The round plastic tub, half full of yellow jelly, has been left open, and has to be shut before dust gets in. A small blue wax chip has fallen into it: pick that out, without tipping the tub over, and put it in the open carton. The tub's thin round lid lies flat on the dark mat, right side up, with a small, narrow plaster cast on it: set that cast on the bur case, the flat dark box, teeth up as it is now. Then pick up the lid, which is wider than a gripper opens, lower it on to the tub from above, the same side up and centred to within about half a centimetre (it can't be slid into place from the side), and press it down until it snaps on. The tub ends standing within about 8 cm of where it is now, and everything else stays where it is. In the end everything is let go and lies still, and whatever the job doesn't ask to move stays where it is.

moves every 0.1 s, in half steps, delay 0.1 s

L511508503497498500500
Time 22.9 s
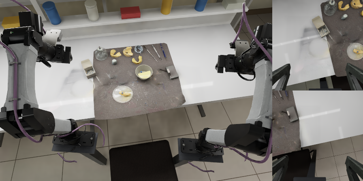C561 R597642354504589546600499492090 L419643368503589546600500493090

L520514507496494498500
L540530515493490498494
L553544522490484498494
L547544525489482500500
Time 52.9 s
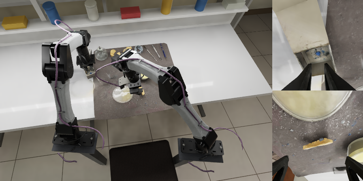C561 R506705367530596503492499600089 L431708400500600496599501515020

R507490499500474489500 L500448503
R507490499501464486500 L500454503506500500500
R508492500502456482500 L500460503506500500500
R506488500504454483500 L500464500506500500500
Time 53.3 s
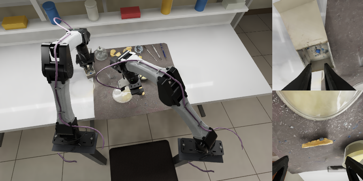C561 R507706366534594507477501597089 L431705400500600496599501515020

R501482504505458487500 L501466501507500499500
R500476508507470493500 L500466503507500499500
R500468511509480498500 L500470503507500499500
R498462510508488500500 L501482501
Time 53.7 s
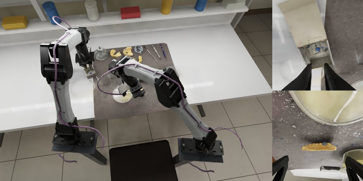C561 R507709366539592511464504593089 L431703400500600498599500515020

R497458508507492502500 L500494500
R495458507507494502500
R497458506506494503500
R497460506506494503500
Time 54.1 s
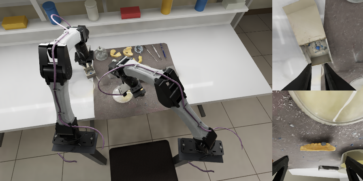C561 R507708366539591513462503592089 L431701400500600499599500515020

R497466503504496502500
R499480501
hold
R504508496
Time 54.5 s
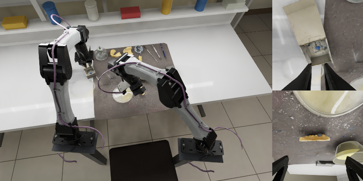C561 R506703367537592516460500592089 L431701400500600499599500515020

R504510499
R503510500
R503510500
R503510500
R503510500
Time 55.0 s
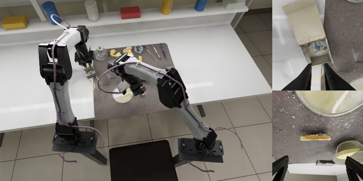C561 R507702367537591516460500592089 L431701400500600499599500515020

R501510499
R501510499
R503510500
R503510500
R501510499
R501508499
R501508499
R501506499
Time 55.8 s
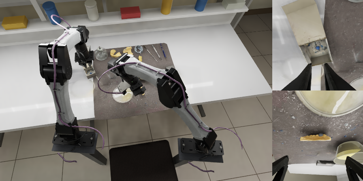C561 R507703367538591516460501592089 L431701400500600499599500515020

hold
hold
hold
hold
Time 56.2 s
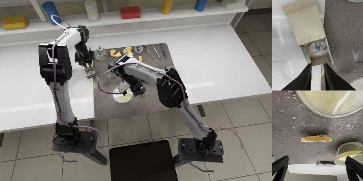C561 R507704367538591516460501592089 L431701400500600499599500515020

R501506501
R504514502500498500500
R510532502501496499500
R511538503
R507524507504496502500
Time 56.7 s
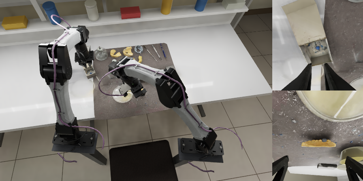C561 R509708365540591514459504591089 L431701400500600499599500515020

R501510516507496505500
R499504520508498506500
R504506516507498505500
R504500513507498505500
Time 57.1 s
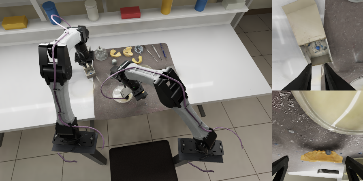C561 R510715365541590514458504591089 L431701400500600499599500515020

R501496513505498506500
R499494514505498506500
R499492514505500506500
R501492513505500506500
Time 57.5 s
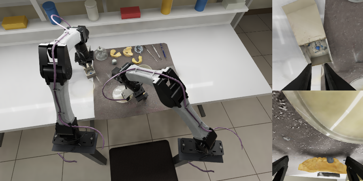C561 R511717366541590515458504591089 L431701400500600499599500515020

R501494510504500507500
R501496510503500506500
R500496508
R501496507
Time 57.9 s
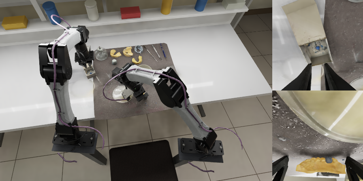C561 R511718366540590517457502590089 L431701400500600499599500515020

R500494506
R500494503
R500494503
R500494503
R500494503
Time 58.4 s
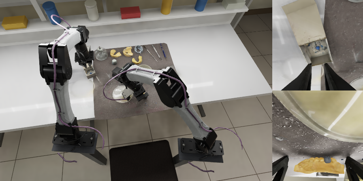C561 R512718367540590518457501590089 L431701400500600499599500515020

R499494501
R499494499
R497494497
R499494499
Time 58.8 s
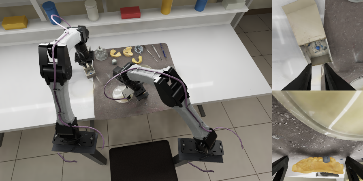C561 R512718367540590518457501591089 L431701400500600499599500515020

R499494499
R499494499
R499494499
R499494499
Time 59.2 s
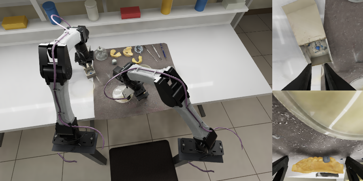C561 R512718367539590517458501591089 L431701400500600499599500515020

R499494499
R499494499
R499494499
R500496500
R500496500
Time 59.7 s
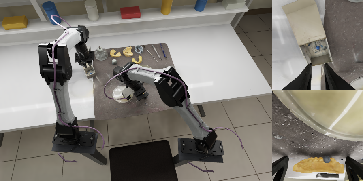C561 R512718367539591516458501591089 L431701400500600499599500515020

R500496500
R500496500
hold
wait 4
R500500503500500500489
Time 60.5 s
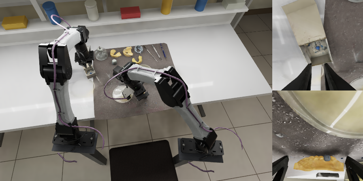C561 R512717367538591517458501591089 L431701400500600499599500515020

R500500503500500500489
R500500503500500500479
R497500503500500500484
R498500504500500500492
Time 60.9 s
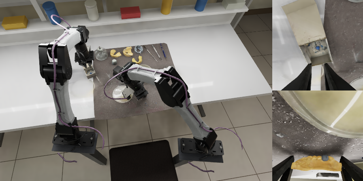C561 R512717367539591516458502591070 L431701400500600499599500515020

R497500506
R497500506
R497502506
R498502504500500500506
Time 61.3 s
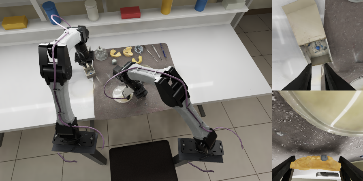C561 R511717367538591517458501591068 L431701400500600499599500515020

R498498504
R498486504
R501476501
R503474500
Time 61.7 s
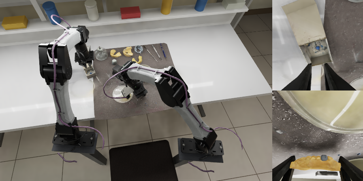C561 R511715368538591517458501591068 L431701400500600499599500515020

R503474500
R503480500
R501484501
R501488501
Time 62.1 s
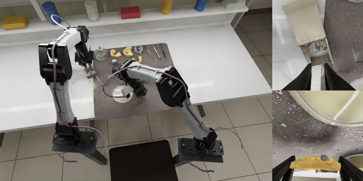C561 R511713367539591516458502591068 L431701400500600499599500515020

R501490501
R500490503
R500490503
R500490503
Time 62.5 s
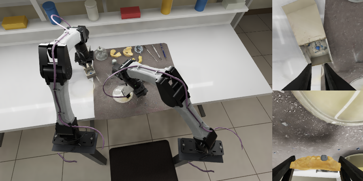C561 R511712367539591516458502591068 L431701400500600499599500515020

R500494503
hold
hold
hold
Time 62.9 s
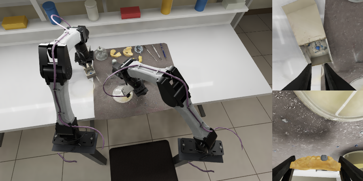C561 R511711368538591517458501591068 L431701400500600499599500515020

R499498499
R499494499500502503500
R499484499494506514500
R496472498489510526500
R497464497484516539500
R496466493481516544500
R499476493478516547500
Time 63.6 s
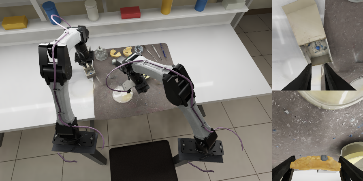C561 R513704369526596511465499594068 L431701400500600499599500515020

R499482496478514550500
R510488505479514551500
R519486512481514553500
R529492522483514556500
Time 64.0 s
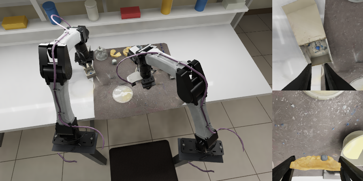C561 R519699371505600500475501597068 L431701400500600499599500515020

R533498530486514559500
R534504531489512559500
R532506535490510560500
R529506538493508561500
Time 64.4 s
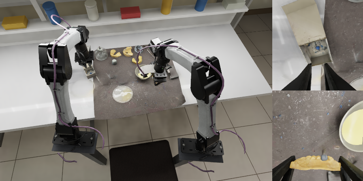C561 R530698377481598495486503599068 L431701400500600499599500515020

R529502538496508564500
R531500537496508564500
R531496537499510564500
R531496540500510565500
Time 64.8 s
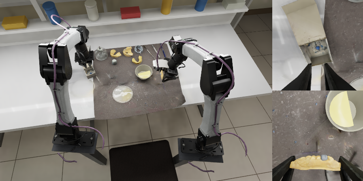C561 R540698383459591495495503600068 L431701400500600499599500515020

R531504537500510565500
R532510535500508565500
R535518536497508565500
R534518537499508564500
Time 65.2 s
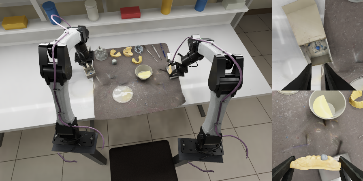C561 R552697390435576503505500600068 L431701400500600499599500515020

R529512538502508561500
R514504528502506552500
R508506520502506550500
R504508516501506545500
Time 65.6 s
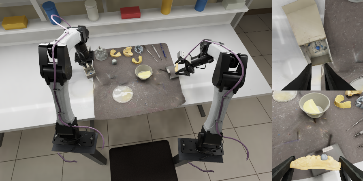C561 R560698396422562508511500599068 L431701400500600499599500515020

R504512516501506543500
R502514514500506538500
R498510510499504531500
R495510507500504533500
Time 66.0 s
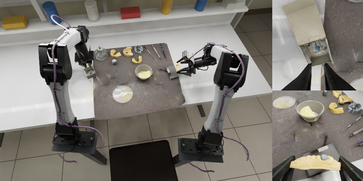C561 R563699398415551512513499599068 L431701400500600499599500515020

R494512508500506535500
R497518508498508540500
R502522509498510540500
R498520507500506533500
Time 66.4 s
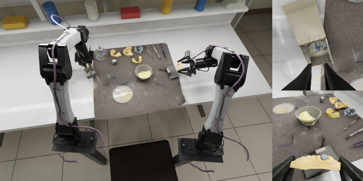C561 R564699399410540516517499599068 L431701400500600499599500515020

R494516505500506533500
R491516502501508534500
R490516501500506530500
R493520498496506525500
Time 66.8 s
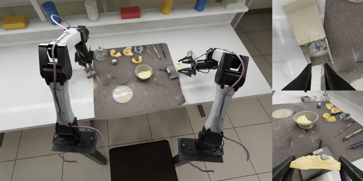C561 R565699400407532519519497598068 L431701400500600499599500515020

R492516500495504521500
R492518497492502518500
R492520494491502517500
R492522494491502517500
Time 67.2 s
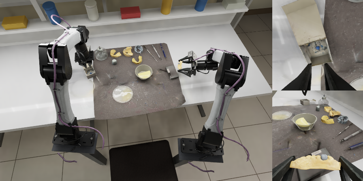C561 R565699401406529520520497598068 L431701400500600499599500515020

R493518495491502514500
R494508497495502510500
R496500498497502506500
hold
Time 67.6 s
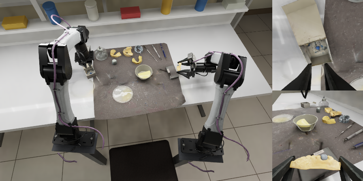C561 R564702400405524520521502598068 L431701400500600499599500515020

hold
R500496503
hold
hold
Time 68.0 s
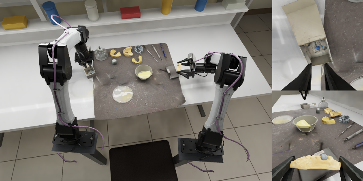C561 R564702400405524520521503598068 L431701400500600499599500515020

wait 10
R497500500
R494504503
R490508504
R487510504
R483510502
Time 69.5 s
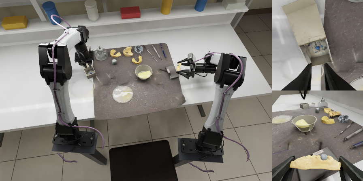C561 R564703400405524521522502598068 L431701400500600499599500515020

R481506503
R483506505
R484506506
R481508506
